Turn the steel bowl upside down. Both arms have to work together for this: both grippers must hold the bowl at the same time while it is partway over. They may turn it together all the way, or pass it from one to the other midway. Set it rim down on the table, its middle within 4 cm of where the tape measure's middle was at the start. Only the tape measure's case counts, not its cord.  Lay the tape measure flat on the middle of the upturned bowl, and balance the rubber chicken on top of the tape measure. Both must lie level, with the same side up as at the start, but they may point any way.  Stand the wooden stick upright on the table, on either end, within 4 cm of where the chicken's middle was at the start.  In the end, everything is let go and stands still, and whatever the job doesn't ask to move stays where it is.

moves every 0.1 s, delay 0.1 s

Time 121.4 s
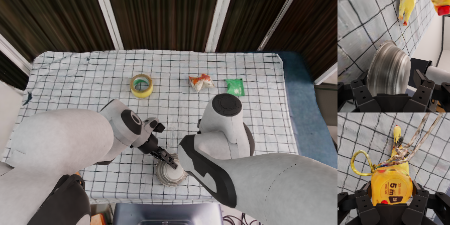C566 R534692305500600500532500405064e549553218 L500703289563561452550421464072e447568248

L477438510501503500500
L481445505502503500500
L488461498502503500500
L492474492501504500500
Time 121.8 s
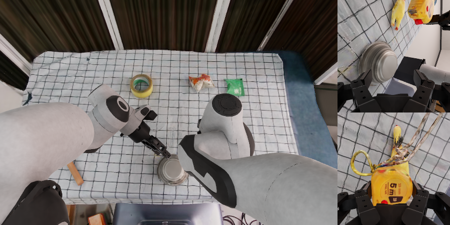C566 R534692305500600500532500405064e549553218 L495690295564561453549421463072e443564245

L494483489500504501500
L494487488500504501500
L494488489500504501500
L494487489500504501500
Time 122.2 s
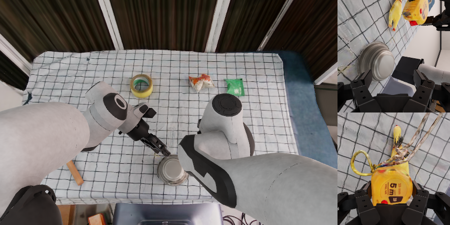C566 R534692305500600500532500405064e549553218 L495689295564561453549421463072e442563244

L494487489500504501500
L494487489500503501500
L494487490500503501500
L494487490500503501500
L494487490500504501500
L494487490501504501500
L494487490501504501500
L494487490501503500500
L494487490501503500500
L494487490501503500500
L494487490501503500500
L494487490501503500500
L495488490501503500500
L496489492
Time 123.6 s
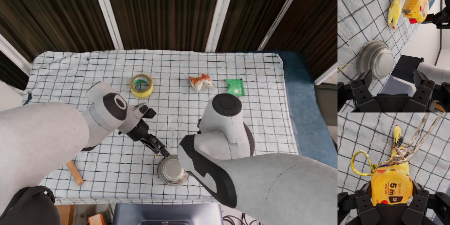C566 R534692305500600500532500405064e549553218 L494688294563561452549421463072e442562243

L497492495
L498496496
L499498497
L499499498
